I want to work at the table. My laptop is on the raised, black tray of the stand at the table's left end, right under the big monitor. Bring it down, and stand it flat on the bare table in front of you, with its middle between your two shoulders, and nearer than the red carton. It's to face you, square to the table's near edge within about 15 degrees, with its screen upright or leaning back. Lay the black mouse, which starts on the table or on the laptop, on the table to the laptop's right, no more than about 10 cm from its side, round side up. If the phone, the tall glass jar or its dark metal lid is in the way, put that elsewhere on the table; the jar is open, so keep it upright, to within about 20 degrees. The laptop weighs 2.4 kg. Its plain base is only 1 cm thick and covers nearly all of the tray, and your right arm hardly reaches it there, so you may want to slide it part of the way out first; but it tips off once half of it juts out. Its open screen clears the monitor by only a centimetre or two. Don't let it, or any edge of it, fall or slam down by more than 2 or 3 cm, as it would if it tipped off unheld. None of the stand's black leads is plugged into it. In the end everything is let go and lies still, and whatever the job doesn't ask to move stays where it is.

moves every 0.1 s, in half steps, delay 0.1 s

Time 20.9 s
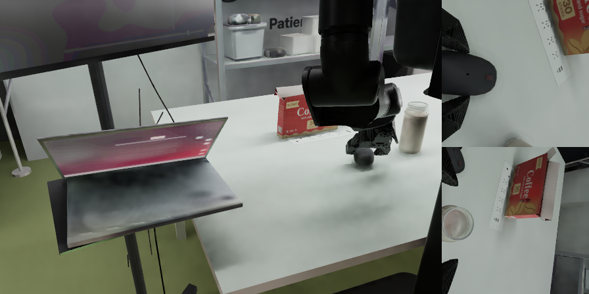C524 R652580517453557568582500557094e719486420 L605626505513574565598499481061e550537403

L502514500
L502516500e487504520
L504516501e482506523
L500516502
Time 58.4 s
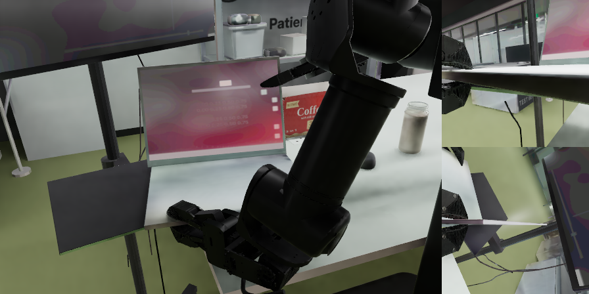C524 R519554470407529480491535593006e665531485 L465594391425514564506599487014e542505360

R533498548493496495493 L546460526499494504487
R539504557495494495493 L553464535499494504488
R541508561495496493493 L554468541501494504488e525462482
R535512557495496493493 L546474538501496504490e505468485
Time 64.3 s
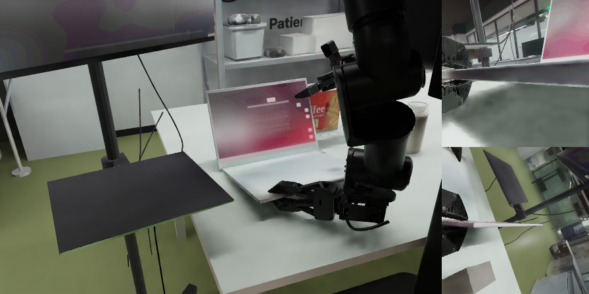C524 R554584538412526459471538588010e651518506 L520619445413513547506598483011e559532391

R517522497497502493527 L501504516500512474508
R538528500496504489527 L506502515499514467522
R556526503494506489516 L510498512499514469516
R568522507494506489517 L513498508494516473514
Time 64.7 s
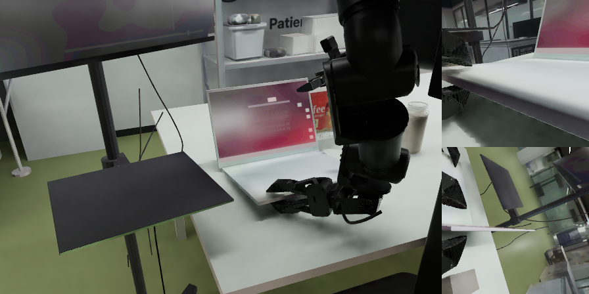C524 R554579537412523458467536588043e654519506 L519622447420530552523595479028e552528383

R570524507496506487511 L518500503490518474506e427470464
R570522507496506487511 L520502499486520475500e425472473
R572520508494506489507 L522504500484520477500
R573522510494506489507 L526504492485518481500
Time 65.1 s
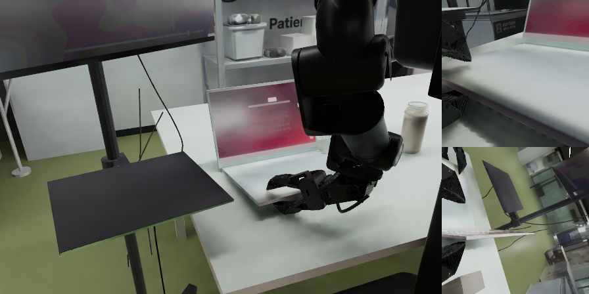C524 R563576538412523458468536588057e666518505 L521623447434549557536587467038e538522376

R576522508496506489505 L526504488487514482500
R572522508496506489506 L527504484490510486500
R563524508494506487500 L523502484493506491500
R556526507494504487500 L521502485495504495500
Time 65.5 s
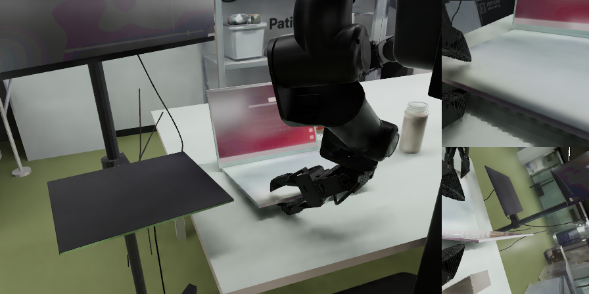C524 R572573539412523458468536588063e675517505 L524624446444560558541580457038e530519374

R541530507494504489500 L516502490
R529534507494506489500 L518502487
R521536506494506489500 L521502483
R521536506496506489500 L523502482
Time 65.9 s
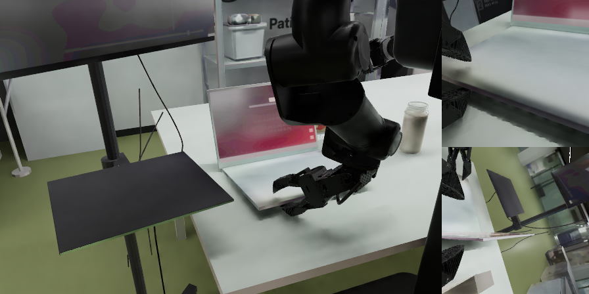C524 R576571539413524458467536587065e678516505 L525624444445561557541579455038e530518373

R521536506495506491500 L518502489
R521536506496506489500 L516502488
R516528501495504491500 L518502487
R508514499 L521502483
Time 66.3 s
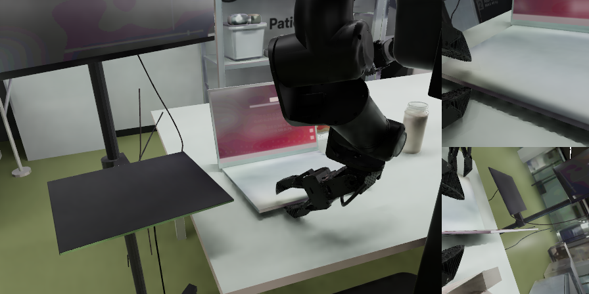C524 R578574540413526459470538588065e678516504 L527624442445561557541579455038e531518373

R504510499 L521502485
R504506501 L516502488
R502504500 L513502492
L507502493
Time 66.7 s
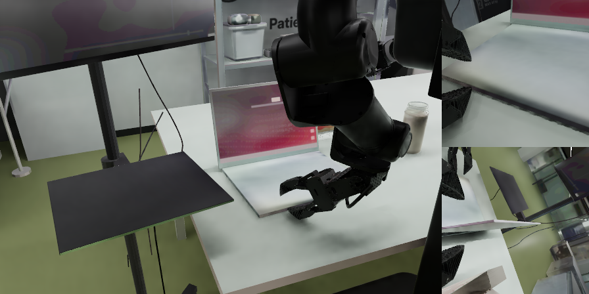C524 R578576540413527459471539587065e678516504 L529624441446561558541579455038e532517372

L507502495
L507502495
L505502495
L501502496
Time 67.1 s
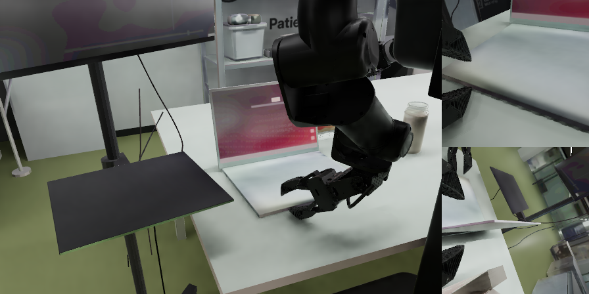C524 R578576540413527459472539587065e678516504 L530624441446561558542579455038e532517372

hold
hold
L495472491
L489444482
L476426474502506500500
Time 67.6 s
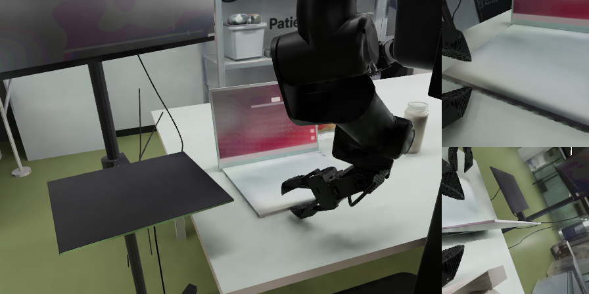C524 R578576540413527459472539587065e678516504 L530621439446562557542579455038e530515370

L467422468502510500500
L455420456502514502500
L448420449504518503500
L441422438504522503500
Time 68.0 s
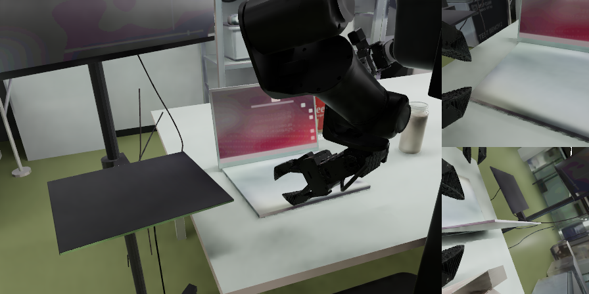C524 R578576540413527459472539587065e678516504 L523606432450560562538580453038e518500365

L440420435502524502500
L462452459500514502500
L488484488
L499496504
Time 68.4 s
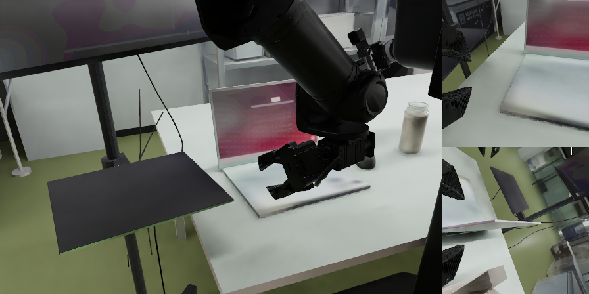C524 R578576540413527459472539587065e678516504 L514595422457559568532580450038e503484366

L499496508
L499496506
L499496506
L499498504
L499498504
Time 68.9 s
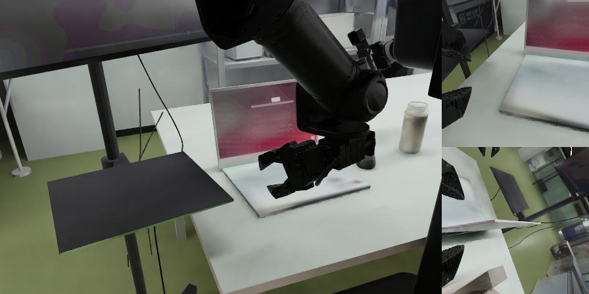C524 R578576540413527459472539587065e678516504 L514594422457559568532581450038e503484366

hold
hold
hold
hold
hold
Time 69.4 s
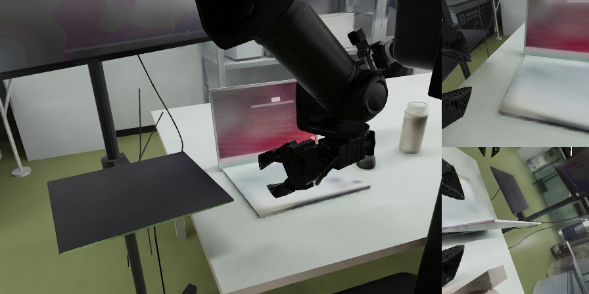C524 R578576540413527459472539587065e678516504 L514594422457559568532581450038e503484366

hold
hold
hold
hold
